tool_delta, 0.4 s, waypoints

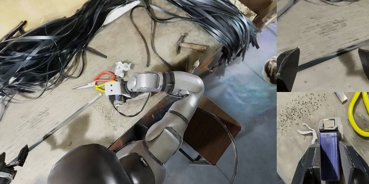R -81 646 169, -49 87 -6, -10 1 99, 23. L -439 595 -46, -19 62 76, 95 -9 31, 80. Camera 711, 0 96 28, 100 0 0

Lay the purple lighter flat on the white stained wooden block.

R497502506499501500477 L500500500
